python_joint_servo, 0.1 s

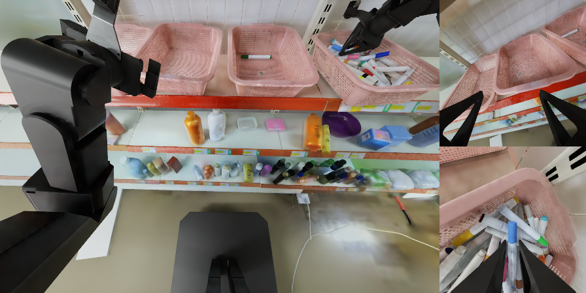R joints -78 36 39 -31 -17 72 45, 757 -408 82, 45 14 -88, 81 -47 34, 21. L joints 27 -24 -12 136 10 0 -89, 529 216 171, 93 0 -37, -15 -91 -39, 99. Torso joints 40. Base. Camera 218 26 338, 50 0 -87, 1 -100 0
right.servo_j([-1.356, 0.622, 0.679, -0.543, -0.295, 1.264, 0.779])
right.gripper.move(0.021)
left.servo_j([0.463, -0.423, -0.201, 2.365, 0.166, -0.001, -1.558])
left.gripper.move(0.099)
torso.move(0.040)
base.move(0.000, 0.000, 0.000)

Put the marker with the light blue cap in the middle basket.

right.servo_j([-1.348, 0.622, 0.676, -0.545, -0.302, 1.259, 0.788])
right.gripper.move(0.022)
